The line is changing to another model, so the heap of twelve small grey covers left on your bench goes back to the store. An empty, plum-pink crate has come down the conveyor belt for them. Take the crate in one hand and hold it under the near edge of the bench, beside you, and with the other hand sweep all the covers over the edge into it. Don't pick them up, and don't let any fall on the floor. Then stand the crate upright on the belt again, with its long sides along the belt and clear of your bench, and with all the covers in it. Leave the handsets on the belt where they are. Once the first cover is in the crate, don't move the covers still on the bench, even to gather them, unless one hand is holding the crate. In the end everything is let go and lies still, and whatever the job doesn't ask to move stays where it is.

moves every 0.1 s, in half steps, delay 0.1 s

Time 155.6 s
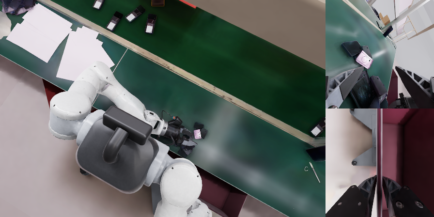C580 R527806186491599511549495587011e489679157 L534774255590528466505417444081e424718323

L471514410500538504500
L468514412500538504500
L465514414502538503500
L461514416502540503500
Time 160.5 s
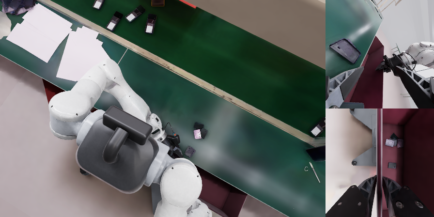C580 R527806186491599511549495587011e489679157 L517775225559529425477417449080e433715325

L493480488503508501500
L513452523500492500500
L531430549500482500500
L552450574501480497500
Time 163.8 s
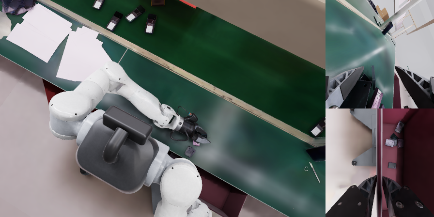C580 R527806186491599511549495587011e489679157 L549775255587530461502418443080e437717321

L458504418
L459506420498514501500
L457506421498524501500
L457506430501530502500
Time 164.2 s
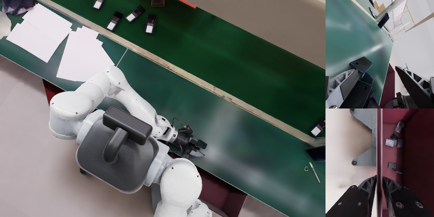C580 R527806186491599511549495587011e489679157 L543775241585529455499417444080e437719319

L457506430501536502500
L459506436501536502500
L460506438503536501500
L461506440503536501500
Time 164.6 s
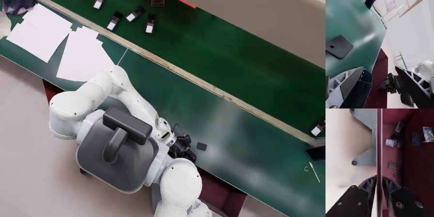C580 R527806186491599511549495587011e489679157 L534775226571529435485417446080e441718319

L462506441503534501500
L478494466503522501500
L493478488500508500500
L510456533500488500500
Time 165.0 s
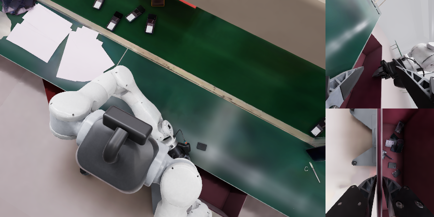C580 R527806186491599511549495587011e489679157 L528774217557530423475418449080e445716319

L518442568500476500500
L512458597500480500500
L500478604500486500500
L492494615502488499500
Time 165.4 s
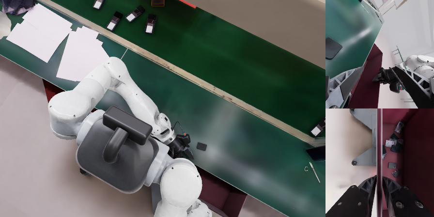C580 R527806186491599511549495587011e489679157 L530766233566530431482417447080e437710327

L488492611500490500500
L479496611501488502500
L471496609502488499500
L459500605502490499500
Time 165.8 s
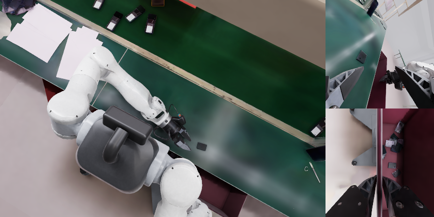C580 R527806186491599511549495587011e489679157 L526764252571530436485417446080e426704334

L452502601501490502500
L446500598501490502500
L442500596501490502500
L439502595503490501500
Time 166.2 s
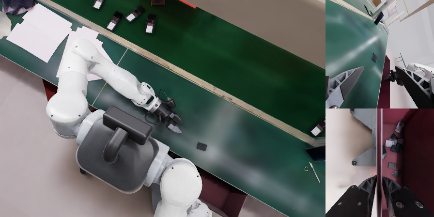C580 R527806186491599511549495587011e489679157 L516764272575530441489417445080e412696338

L439502595502488499500
L466502557500492500500
L489504520
hold
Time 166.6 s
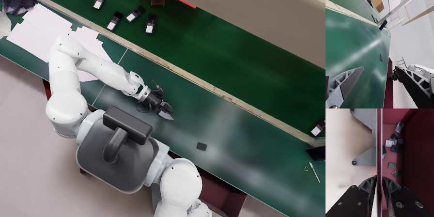C580 R527806186491599511549495587011e489679157 L507764286578530445492417444080e401691338

hold
L535500477
L573502454501496502500
L590500436500496500500
L588500436499496498500
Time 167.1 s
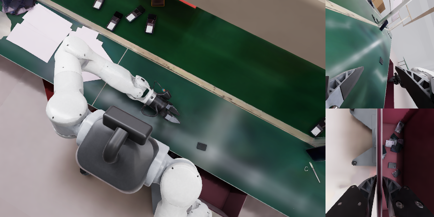C580 R527806186491599511549495587011e489679157 L519765279579531448495418443080e410696337

L587500438499496498500
L585502439497496499500
L588502440497494499500
L590504439
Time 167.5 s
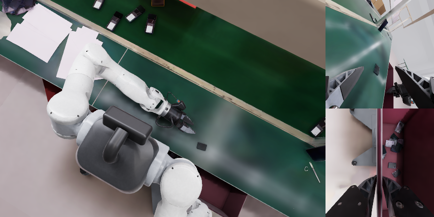C580 R527806186491599511549495587011e489679157 L535765269581530450496418443080e424703334

L589502437500496500500
L589502442500494500500
L570516448
L554532457500496500500
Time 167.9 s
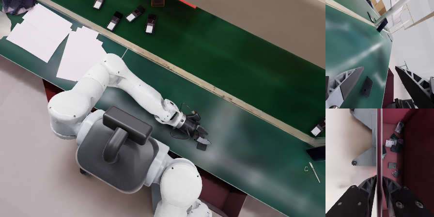C580 R527806186491599511549495587011e489679157 L554767255583530452497418444080e441711325

L525548476
L505552485
L489542485
L485520474
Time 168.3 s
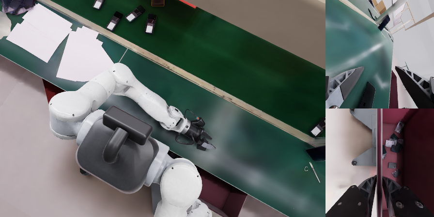C580 R527806186491599511549495587011e489679157 L557774252583530454498418443080e446715319

L475506452
L466504437
L459504429
L460504431
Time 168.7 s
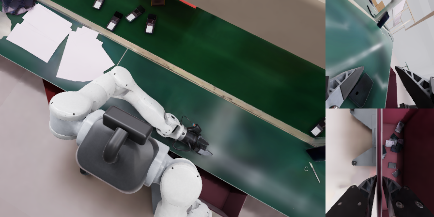C580 R527806186491599511549495587011e489679157 L553775243584530455498418443080e445718317

L457504430498514501500
L456504431498528501500
L459506441501532502500
L461506444501532502500
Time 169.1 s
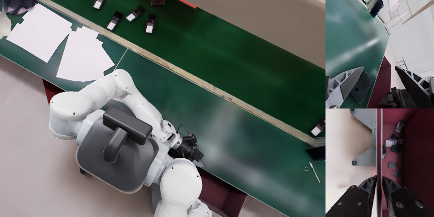C580 R527806186491599511549495587011e489679157 L544775229577529444491417445079e446719315

L462506446501532502500
L463506448503532501500
L476494470503520501500
L490480490503508501500
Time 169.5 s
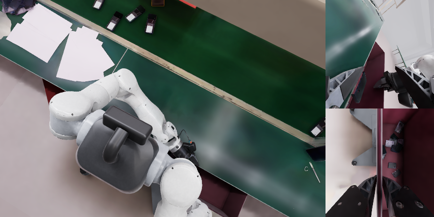C580 R527806186491599511549495587011e489679157 L537775218563530428480417448079e449717316

L507456533500490500500
L518440571500476500500
L504456599500480500500
L486476605499490498500
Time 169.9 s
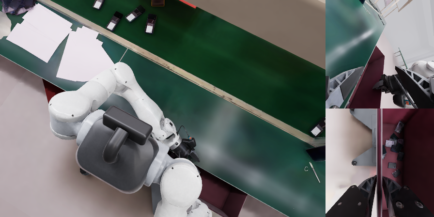C580 R527806186491599511549495587011e489679157 L537767226568530433484417446079e445713322

L475494613502492499500
L470494612500492500500
L461496608500492500500
L455498607503492501500
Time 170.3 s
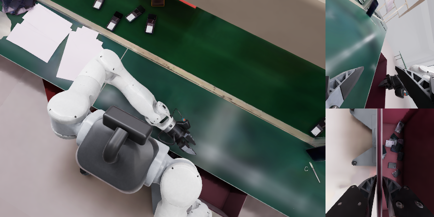C580 R527806186491599511549495587011e489679157 L532765248572529437487417446079e432706332

L444500599503492501500
L441500598500492500500
L435502595500492500500
L435502595503492501500
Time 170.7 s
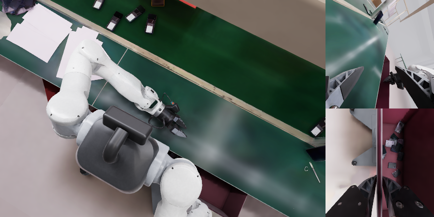C580 R527806186491599511549495587011e489679157 L519764270576529442490417445079e415697337

L433502592501492502500
L434500593501492502500
L459502558
L490502522
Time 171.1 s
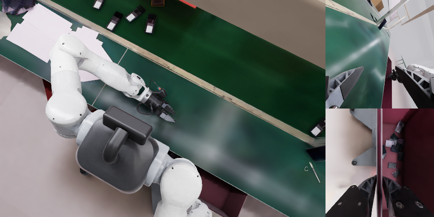C580 R527806186491599511549495587011e489679157 L508764285578530445493417444079e403691338

hold
hold
R494500490 L484490509
R487500477 L468480516500502500500
R474498455 L433478525500504500500
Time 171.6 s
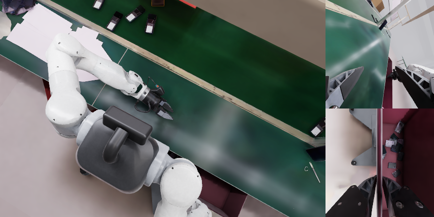C580 R526806185491599512548494587011e488677157 L504762288578530445493417444079e397687337

R465494439 L409480527
R482454448 L398496524500502500500
R504414463495500503491 L396504516
R524392477 L439506510
